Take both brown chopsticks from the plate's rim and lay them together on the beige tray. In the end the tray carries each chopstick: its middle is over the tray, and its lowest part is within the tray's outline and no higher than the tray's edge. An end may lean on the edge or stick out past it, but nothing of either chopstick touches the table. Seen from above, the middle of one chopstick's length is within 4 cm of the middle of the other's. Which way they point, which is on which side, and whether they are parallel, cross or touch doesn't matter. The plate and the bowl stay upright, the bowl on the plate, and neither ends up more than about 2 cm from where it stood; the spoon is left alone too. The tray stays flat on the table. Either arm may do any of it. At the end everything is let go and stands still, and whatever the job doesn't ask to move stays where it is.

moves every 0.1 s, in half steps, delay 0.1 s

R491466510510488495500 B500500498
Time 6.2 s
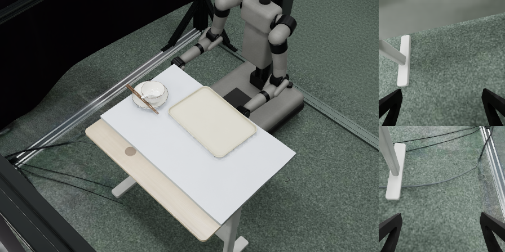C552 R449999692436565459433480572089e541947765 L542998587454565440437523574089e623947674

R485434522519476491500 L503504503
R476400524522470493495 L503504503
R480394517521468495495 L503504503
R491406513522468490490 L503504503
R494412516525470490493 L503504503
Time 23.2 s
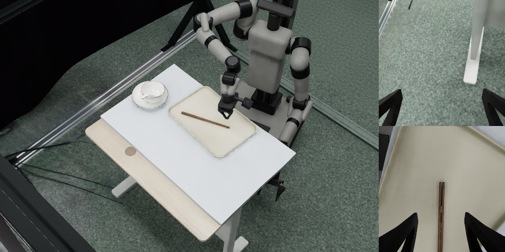C552 R548913588509600495463498407053e521852673 L596998527475565429417523551089e645947634

hold
hold
hold
hold
hold
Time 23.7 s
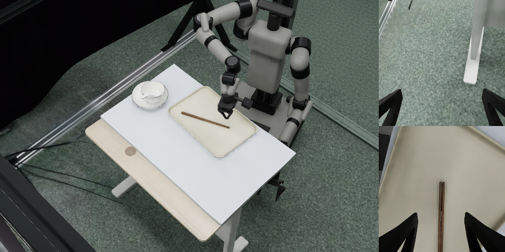C552 R548913588509599495463499407053e521852673 L596998527475565429417523551089e645947634

hold
hold
hold
hold
hold
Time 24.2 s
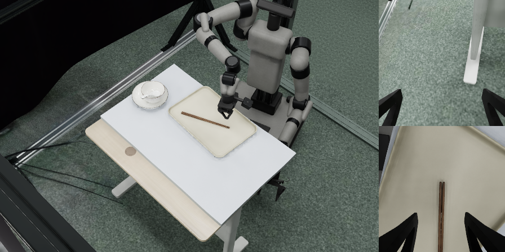C552 R548913588509599495463499407053e521852673 L596998527475565429417523551089e645947634

hold
hold
hold
hold
hold
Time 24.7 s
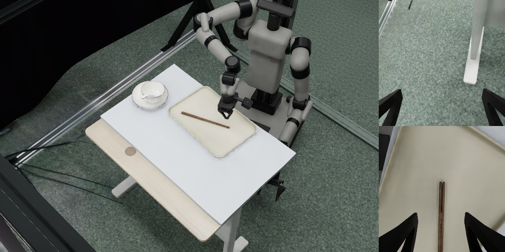C552 R548913588509599495463499407053e521852673 L596998527475565429417523551089e645947634

done
